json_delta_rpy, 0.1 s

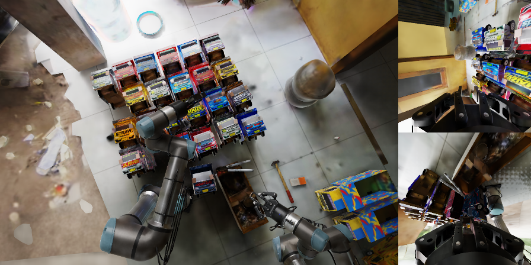R 156 21 405, 30 76 -58, -95 29 -10, 22. L 525 373 532, 73 -54 -41, -23 38 -90, 37. Camera 199 297 1447, 18 5 -98, 25 -97 0

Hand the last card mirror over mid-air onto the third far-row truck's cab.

{"right": {"position": {"x": 22.5, "y": 8.7, "z": 14.8}, "rotation": {"roll": 5.1, "pitch": -0.8, "yaw": 0.1}, "grip": 0.00}, "left": {"position": {"x": -15.1, "y": -18.0, "z": 5.3}, "rotation": {"roll": -2.5, "pitch": -0.8, "yaw": -3.2}, "grip": 0.41}}
